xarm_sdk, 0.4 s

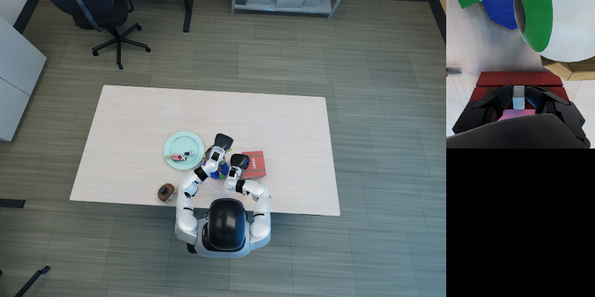R 342 -73 71, 5 -33 -94, 99 15 0, 14, tips -9 71 129, -7 90 126, -47 41 57. L 388 16 168, -1 -1 -100, 85 -52 0, 13, tips 2 73 121, 1 94 126, 45 46 56. Camera 65 16 1132, 32 1 -95, 8 -100 1
right.set_servo_cartesian([342.4, -73.5, 70.8, -180.0, 19.5, 98.7])
right.set_gripper_position(122)
right.move_thumb(-8.6, 70.5, 128.9)
right.move_index(-7.4, 89.5, 126.1)
right.move_middle(-47.3, 40.7, 57.2)
left.set_servo_cartesian([388.3, 15.5, 167.7, -180.0, 0.8, 58.6])
left.set_gripper_position(118)
left.move_thumb(1.6, 73.1, 121.2)
left.move_index(0.8, 93.5, 126.3)
left.move_middle(45.0, 46.1, 56.3)

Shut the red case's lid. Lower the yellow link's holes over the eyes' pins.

right.set_servo_cartesian([342.3, -72.9, 68.1, -179.7, 19.5, 98.7])
right.set_gripper_position(0)
right.move_index(-7.5, 90.0, 126.3)
left.set_servo_cartesian([390.1, 14.5, 169.0, -180.3, 0.4, 58.4])
left.set_gripper_position(0)
left.move_index(0.9, 93.7, 126.4)
left.move_middle(45.0, 46.1, 56.2)
